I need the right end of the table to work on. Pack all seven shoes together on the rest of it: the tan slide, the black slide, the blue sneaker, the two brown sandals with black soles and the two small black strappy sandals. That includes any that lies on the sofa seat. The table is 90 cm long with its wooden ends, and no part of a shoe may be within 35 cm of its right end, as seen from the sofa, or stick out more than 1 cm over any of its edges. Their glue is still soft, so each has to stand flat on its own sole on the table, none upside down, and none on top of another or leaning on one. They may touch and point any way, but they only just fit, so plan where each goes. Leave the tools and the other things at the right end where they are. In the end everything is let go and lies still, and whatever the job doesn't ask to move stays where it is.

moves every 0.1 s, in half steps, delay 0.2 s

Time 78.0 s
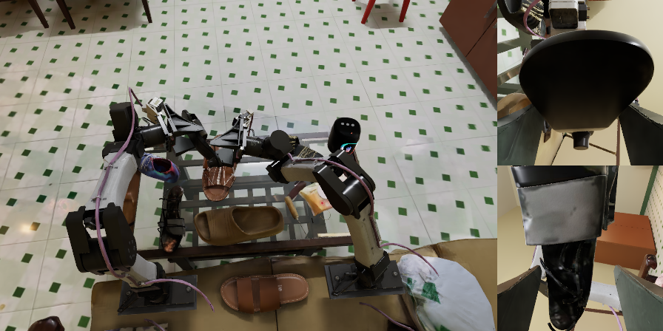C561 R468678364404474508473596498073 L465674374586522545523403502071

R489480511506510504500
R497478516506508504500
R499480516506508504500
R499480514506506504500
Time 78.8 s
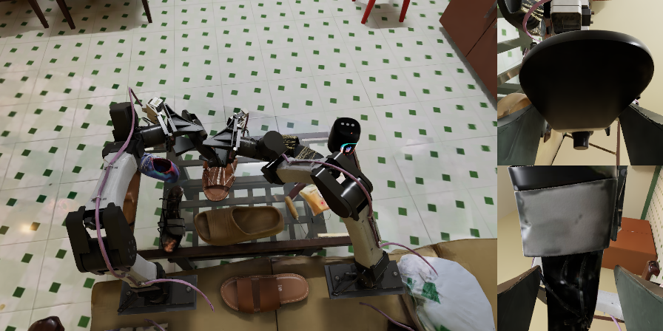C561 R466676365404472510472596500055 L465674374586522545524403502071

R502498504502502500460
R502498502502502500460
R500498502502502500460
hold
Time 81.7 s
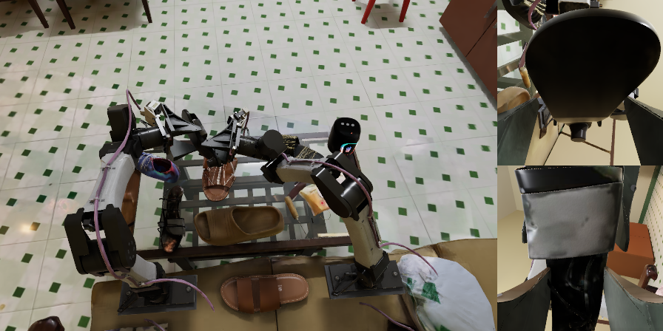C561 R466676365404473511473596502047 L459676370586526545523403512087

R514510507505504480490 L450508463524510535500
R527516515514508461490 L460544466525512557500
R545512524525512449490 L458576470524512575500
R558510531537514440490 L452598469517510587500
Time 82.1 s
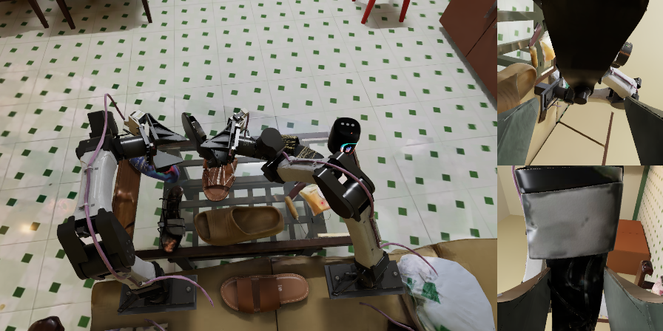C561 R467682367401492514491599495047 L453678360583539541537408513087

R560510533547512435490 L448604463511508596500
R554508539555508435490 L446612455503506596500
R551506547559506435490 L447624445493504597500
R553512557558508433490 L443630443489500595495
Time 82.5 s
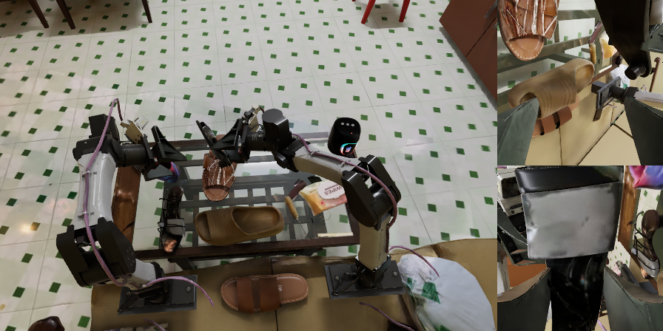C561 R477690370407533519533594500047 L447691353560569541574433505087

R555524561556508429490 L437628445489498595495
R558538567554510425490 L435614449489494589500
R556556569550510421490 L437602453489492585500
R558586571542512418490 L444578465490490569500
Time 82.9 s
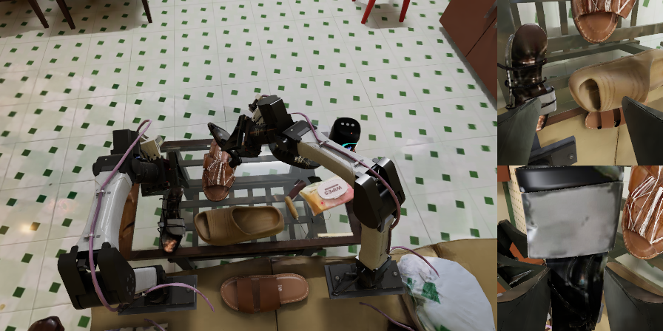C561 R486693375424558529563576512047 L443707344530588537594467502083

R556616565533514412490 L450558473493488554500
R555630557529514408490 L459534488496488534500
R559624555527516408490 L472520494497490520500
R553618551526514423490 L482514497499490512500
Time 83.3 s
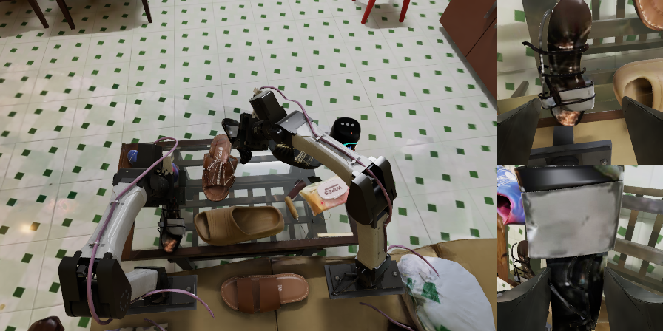C561 R495705383455578544589542517047 L438717339504594534600495502083

R549614547524512433490 L490512497498492506500
R536600532516508453490 L492512496498494504500
R525590519508504468490 L494512496498494504500
R518568505503502478490 L496510498498496502500
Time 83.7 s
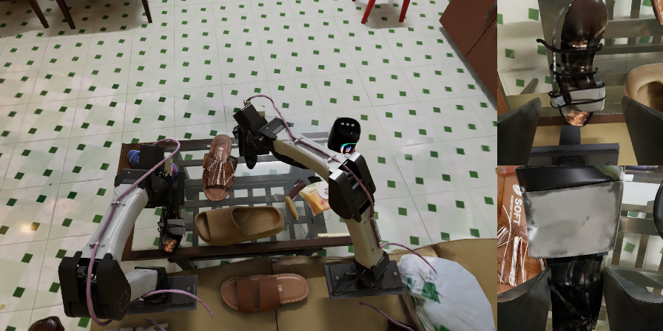C561 R501720389484582555599510514047 L436717339500594534600498504083

R516556495499500482490 L498508498
R512552491495500484490 L500504500
R509548489495498486490 L500504498
R507546490495498486490
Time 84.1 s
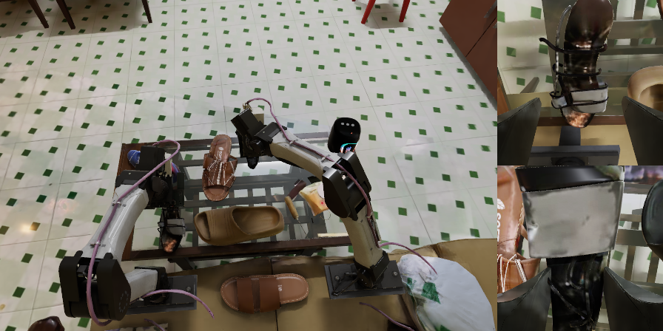C561 R502723391488580558599506513047 L436718339499594534600499505083

R507546490495498486490
R506542492495498488490
R506530494496498492490
R506512498
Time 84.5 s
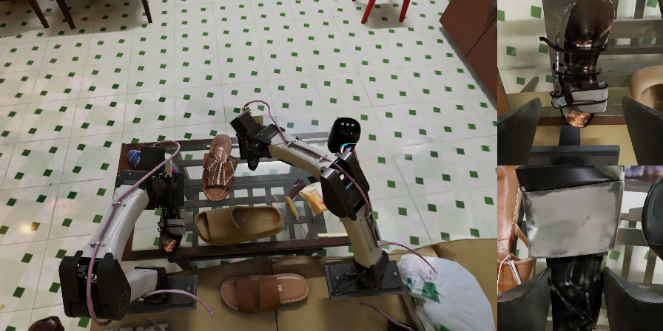C561 R502727390490581557599502514047 L436718339499594533600500506083

hold
R500496502
hold
hold
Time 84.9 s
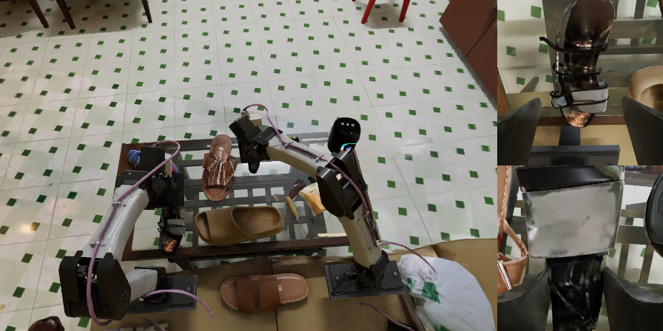C561 R503729390492582556599500514047 L436718339499594533600500506083

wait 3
R500496500
hold
hold
R502512496504502504490
R502528492506504506490
R505544488504504504490
R502542492504502504490
R494526498504502506490
R492522498
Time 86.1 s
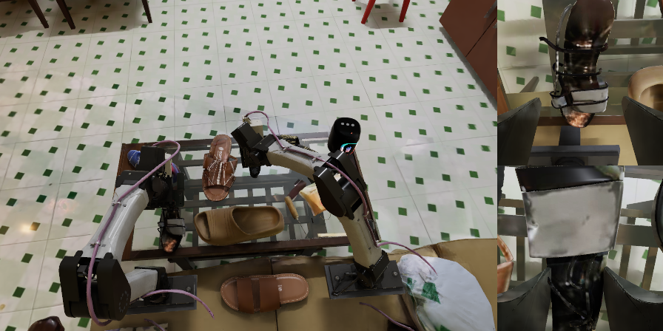C561 R504737389491581558599501514047 L436718339499594533600500506083

R494516498
R496514496
R498516494
R498516494
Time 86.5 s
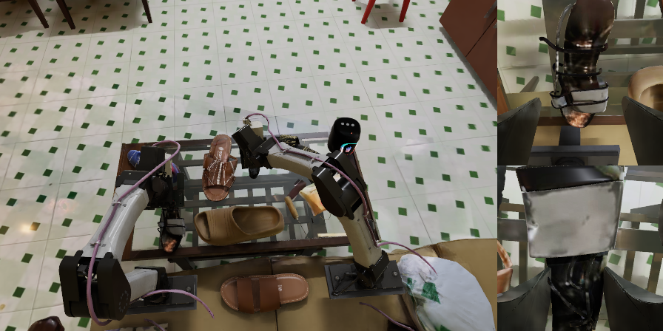C561 R503738390490580559599502514047 L436718339499594533600500506083

R498516494
R498516494
R498514494
R498510496
hold
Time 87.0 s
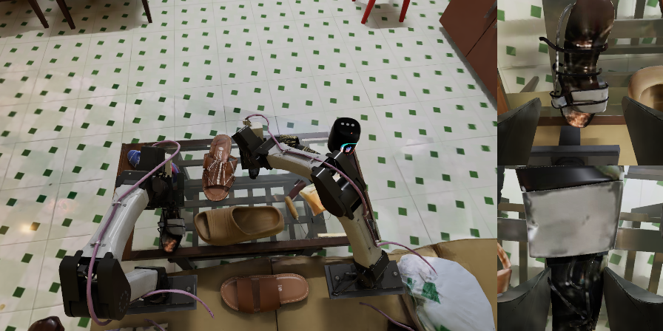C561 R503740389490580559599502514047 L436718339499594533600500506083

hold
hold
R500500500502500500526
R502500500500500500526
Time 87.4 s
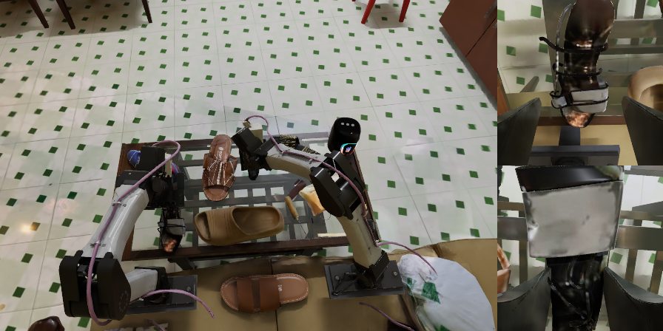C561 R503740389490580559599503513048 L436718339499594533600500506083

R502500498500500498521
R502500498
hold
hold
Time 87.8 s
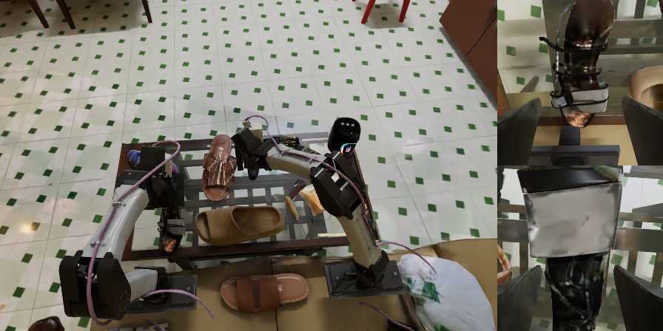C561 R503740389490580560599502513072 L436718339499594533600500506083

hold
hold
hold
R500480494
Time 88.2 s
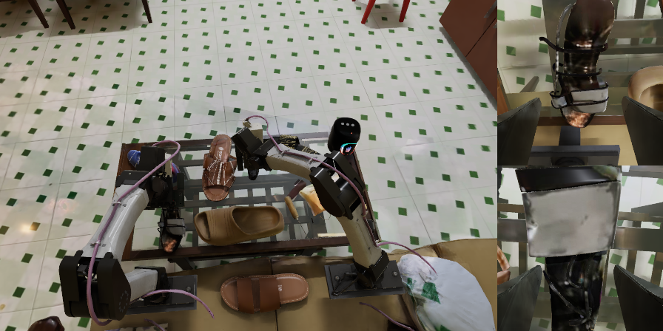C561 R503740389491580560599502513072 L436718339499594533600500506083

R501458490
R501424484
R499388480502500506500
R509354485509500512500
R518326495513502517500
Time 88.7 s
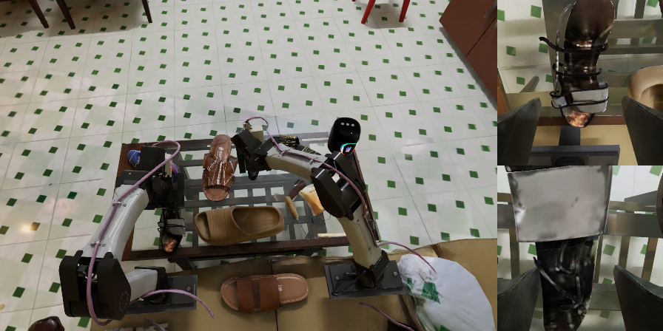C561 R507739384497584554599495513071 L436718339499594533600500506083

R548314495513502517500
R570322494511504515500
R588334491507502514500
R600344491507502512500
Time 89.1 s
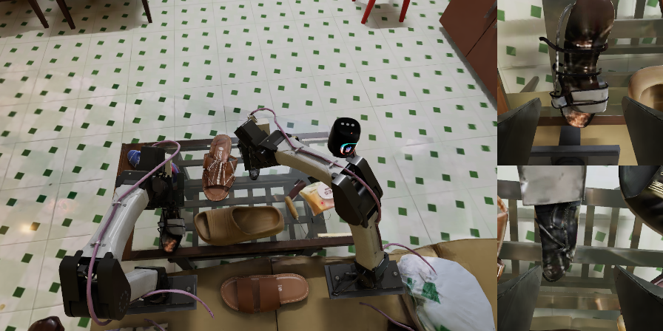C561 R513717378496584554599497513071 L436718339499594533600500506083

R599350487505500510500
R599350483507500512500
R603356482507498512500
R611362478507498512500
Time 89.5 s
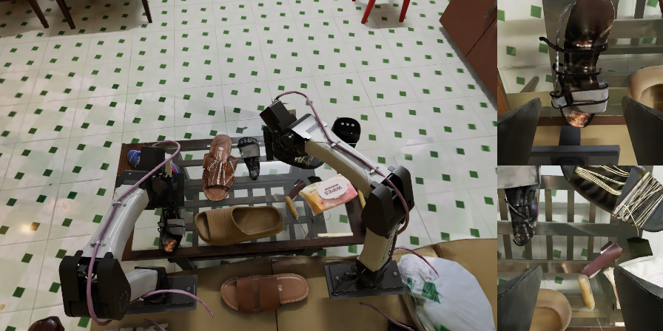C561 R531698374499586551600497509071 L436718339499594533600500506083

R619376474507498510500
R623388469507496510500
R626404465504496508500
R630414463504494506500
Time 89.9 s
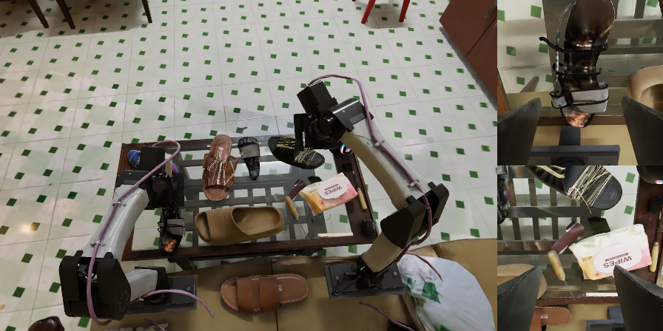C561 R552682369500588548600498505071 L436718339499594533600500506083

R632428461504492506500
R634438459504490506500
R622448459506490506511
R608454462506488504511
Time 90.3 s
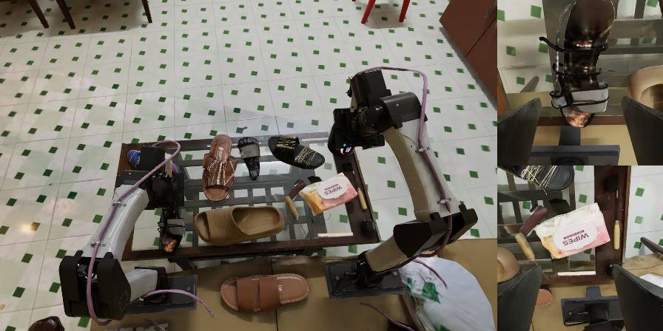C561 R577674362502590544600498499071 L436718339499594533600500506083

R574462470508484504511
R553466479510484503506
R523470489512484503500
R508470494514488503500
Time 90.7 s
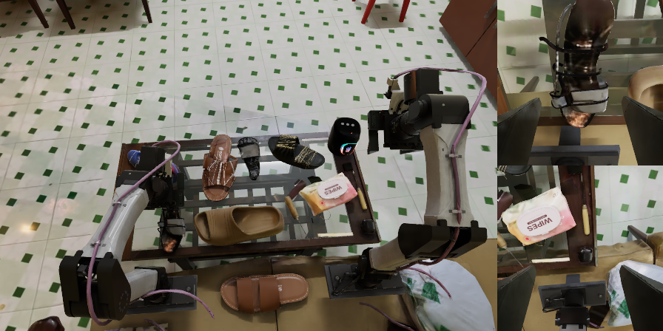C561 R594671357501591541600499500087 L436718339499594533600500506083

R498472496514490503500
R498472494512494503500
R500472494512496501500
R500472496512498501500
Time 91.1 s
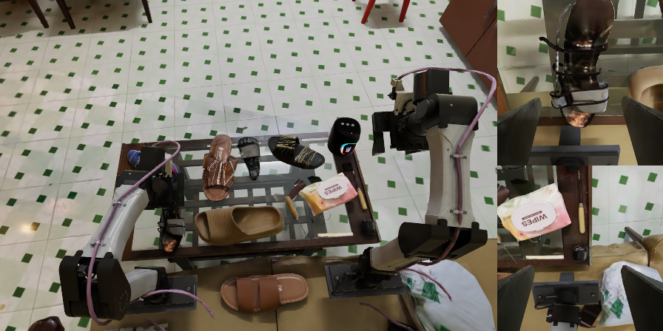C561 R595671357500591541600499503087 L436718339499594533600500506083

R500478496512498501500
R500486498508498502500
R500494500
R498502504
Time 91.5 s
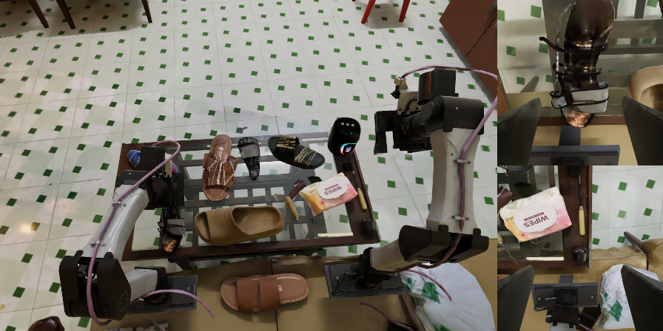C561 R595667356499589546600499504087 L436718339499594533600500506083

R500502506
R500502504
R500504504
R500504502
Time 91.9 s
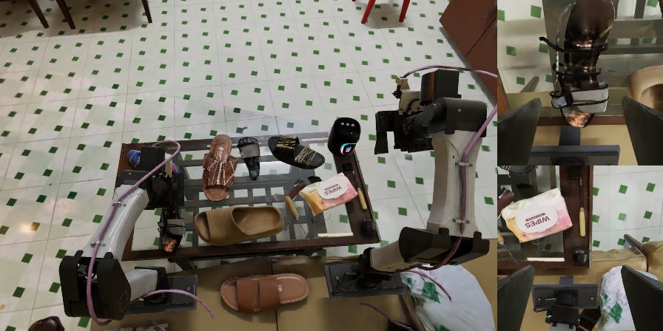C561 R595667356498589546600500505087 L436718339499594533600500506083

hold
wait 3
L500516498
L500532496
L500558494498502500500
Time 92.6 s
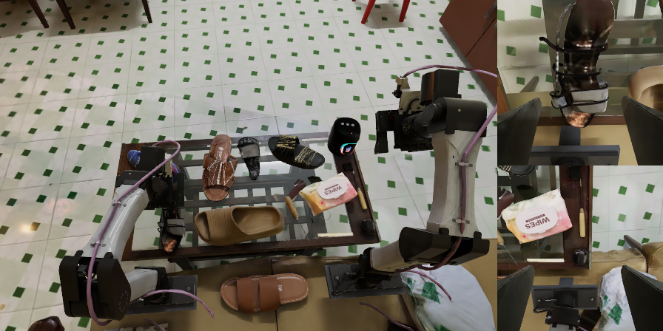C561 R595667356498588547600499505087 L436720339499594534600499506083

L498574496
L498572494
L500562492494502502500
L500546498
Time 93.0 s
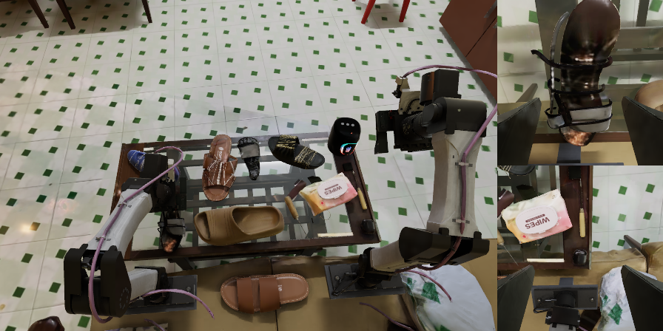C561 R595667356498589546600499505087 L436730339499594534600500505083

L500538502
L500524500
L500512496
hold
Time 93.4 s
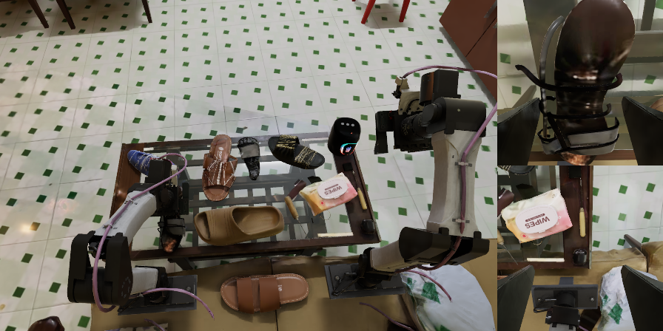C561 R595668356498589546600500505087 L436737340499594533600500504083

hold
hold
hold
L500500500500502500460
L500500500500502500460
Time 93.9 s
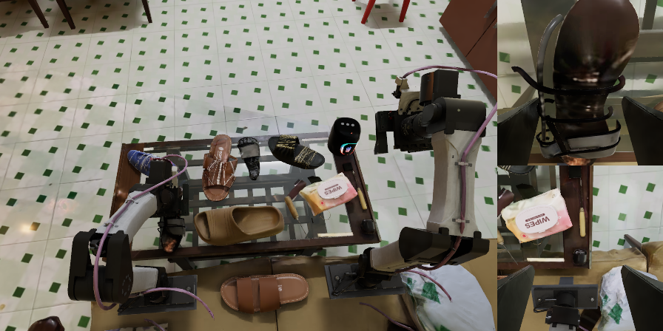C561 R595668356498589546600500505087 L436737339499594533600500504083

L500500500500500500460
L500500500500500500460
L500498500500500500460
L500500500500500500460
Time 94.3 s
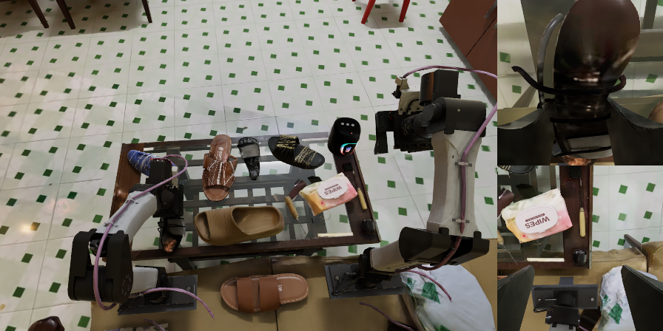C561 R595668356498589546600500505087 L436737339499594533600500504046

L500498500500500500460
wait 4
L500476504
L500454506
L501412512
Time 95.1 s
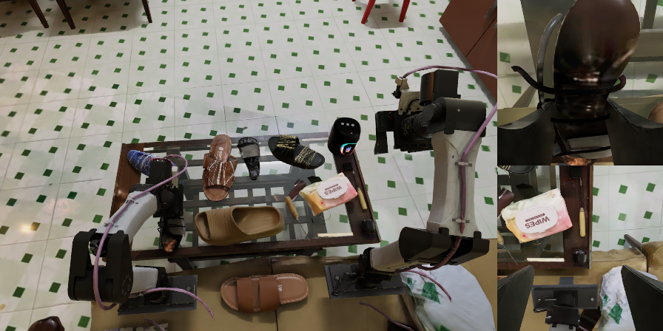C561 R595668356498589546600500505087 L436737338498595531600500504045

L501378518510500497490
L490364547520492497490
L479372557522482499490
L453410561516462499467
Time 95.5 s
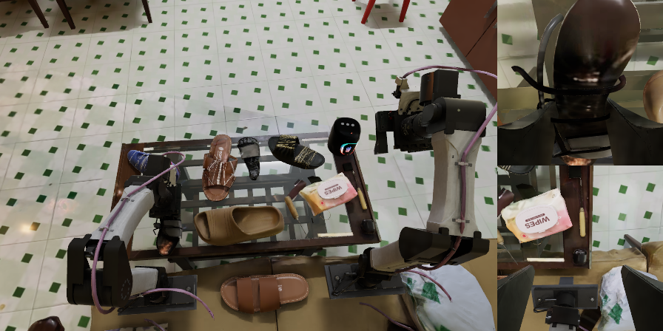C561 R595668356498589546600500505087 L435724337498596527600501504034

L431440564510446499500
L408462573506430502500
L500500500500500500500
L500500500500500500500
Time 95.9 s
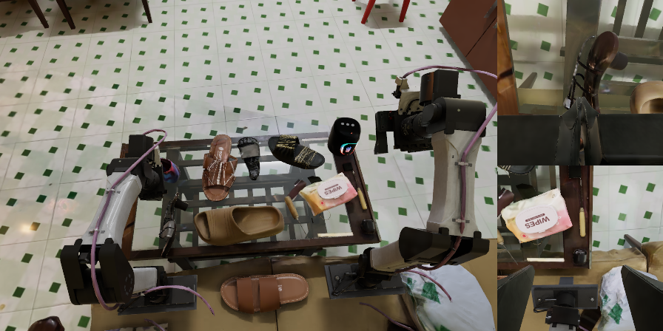C561 R595668356498589546600500505087 L426713347492595530597499526000

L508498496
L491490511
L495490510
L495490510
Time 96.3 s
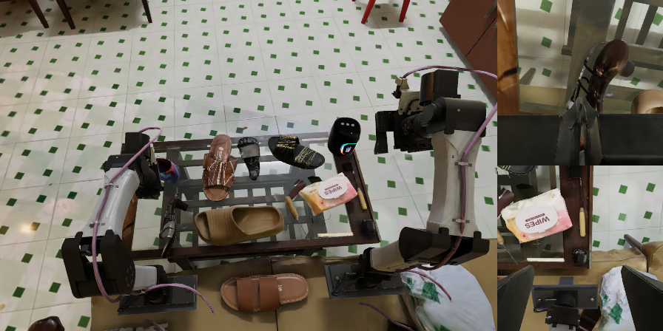C561 R595668356498589546600500505087 L427715345493595529597500525000

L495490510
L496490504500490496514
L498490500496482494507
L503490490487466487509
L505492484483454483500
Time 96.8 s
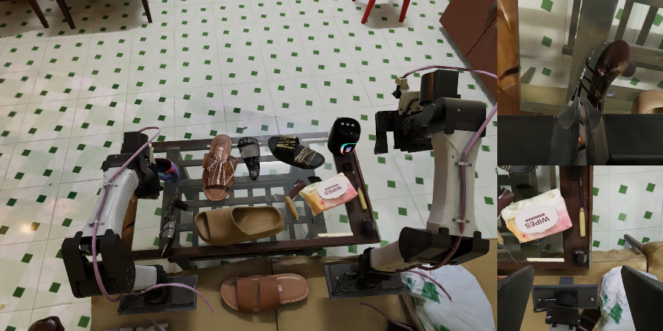C561 R595668356498589546600500505087 L426714345493596527596500528009

L507492482481442477515
L511492479479434475511
L515492479477430473516
L517492479476428471511
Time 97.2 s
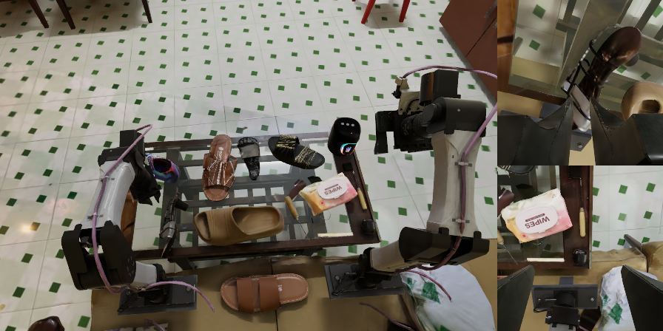C561 R595668356498589546600500505087 L426714339496599511586498551023

L517492479476426471516
L517492481477426473511
L519492479475426473516
L519492479475428473511
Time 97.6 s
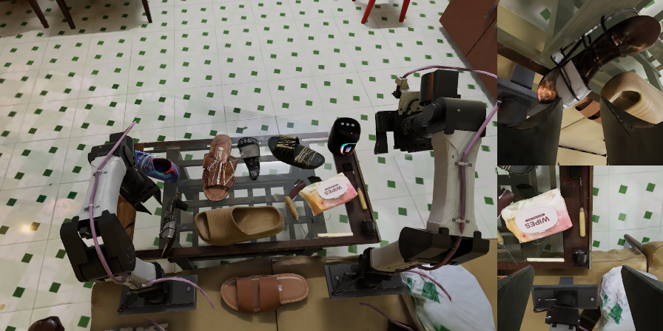C561 R595668356498589546600500505087 L427713332510599493558500581045

L517492479472428471516
L519494477470428472511
L521498475471434474513
L523502475473440475508
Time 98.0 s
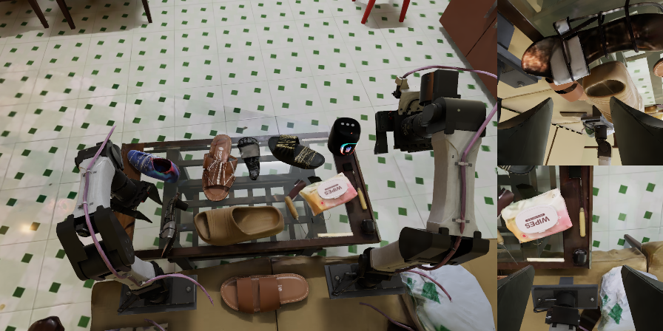C561 R595668356498589546600500505087 L428712328525596487530506595064

L521504479477452479507
L517502483481464483500
L515502487487478487500
L513502489489486491500
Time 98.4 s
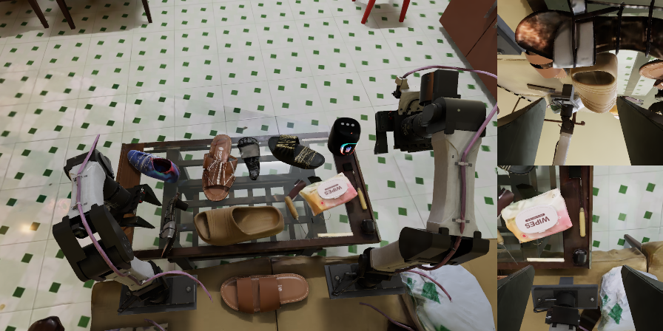C561 R595668356498589546600500505087 L429711326537592485506514599073

L512504491492492492500
L512504491492494494500
L510504491494494494500
L509504489494494496500
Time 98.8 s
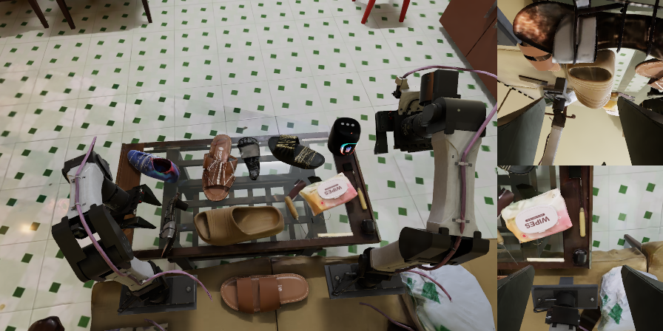C561 R595668356498589546600500505087 L430711325539591485502515599073

L508504492494496496500
L504502496
hold
hold
